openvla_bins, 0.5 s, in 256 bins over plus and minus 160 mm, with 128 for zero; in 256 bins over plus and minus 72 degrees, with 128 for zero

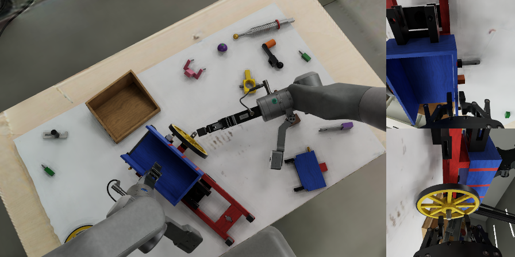R 28 6 1012, -93 34 9, -9 1 -100, 33. L -104 110 951, -4 -16 99, -66 75 10, 12. Camera 1038, 0 -31 -95

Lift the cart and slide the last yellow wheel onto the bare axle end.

128 128 128 128 128 128 117 129 129 118 128 128 128 40
